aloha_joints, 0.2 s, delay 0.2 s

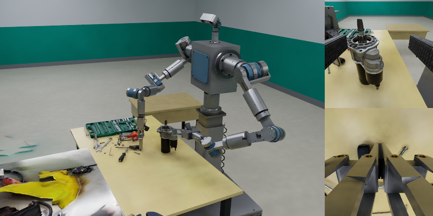R joints 150 -96 -139 -50 37 98 -114, 450 -91 33, 2 -2 -100, 43 90 -1, 0. L joints -80 -43 141 -106 47 -38 -57, 257 71 209, 2 -99 -17, -100 -2 0, 91. Camera 951 1671 968, -33 -88 -34, -94 35 0
[-1.401, -0.747, 2.464, -1.845, 0.825, -0.659, -0.988, 0.98, 2.619, -1.672, -2.428, -0.877, 0.649, 1.711, -1.994, 0.00]

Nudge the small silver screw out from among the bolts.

[-1.401, -0.744, 2.464, -1.841, 0.824, -0.661, -0.989, 1.00, 2.605, -1.661, -2.429, -0.901, 0.646, 1.722, -1.986, 0.00]
